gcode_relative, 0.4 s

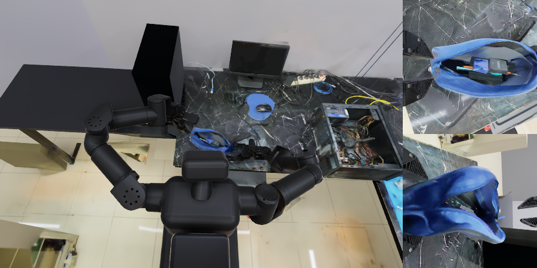R 395 -130 27, 15 93 -35, 99 -16 0, 69. L 455 90 161, 8 -33 -94, -91 36 -20, 31. Camera -174 -4 1212, 50 2 -87, 6 -100 1

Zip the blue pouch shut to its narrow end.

T1 G91 G1 X0.0 Y0.0 Z0.0 A0.0 B0.0 C0.0 S66.0
T2 G91 G1 X5.1 Y-6.7 Z-28.3 A0.4 B-0.4 C0.3 S24.4
